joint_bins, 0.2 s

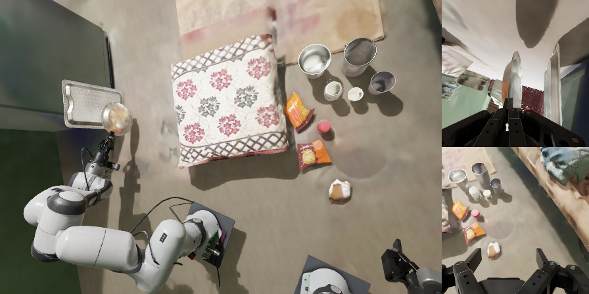R joints -4 -63 -7 -162 -3 126 -10, 349 -333 334, 46 -1 -89, 2 -100 2, 88. L joints 82 46 7 -103 -91 108 -53, 248 905 14, 93 11 -34, -22 93 -30, 2. Camera 491 -58 961, -11 35 -93, 29 -88 -36

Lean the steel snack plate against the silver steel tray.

128 128 128 128 128 128 128 255 128 131 127 131 125 130 126 0
